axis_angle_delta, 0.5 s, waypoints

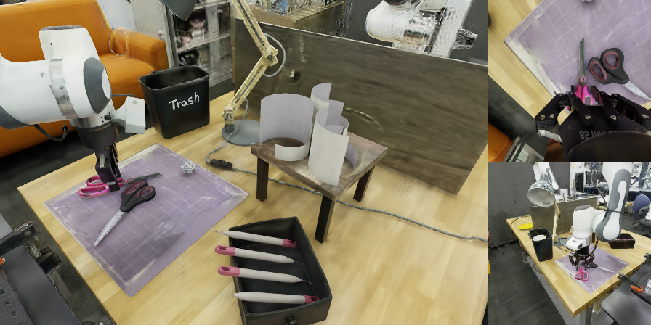R 402 209 20, 0 0 -100, -56 -83 0, 44. Camera 190 -381 486, 61 51 -61, 64 -77 -1

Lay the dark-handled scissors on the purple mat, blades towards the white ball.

position: -0.8 -1.6 5.1; rotation: 0.00 0.00 -1.00 31.8; gripper: 4.5
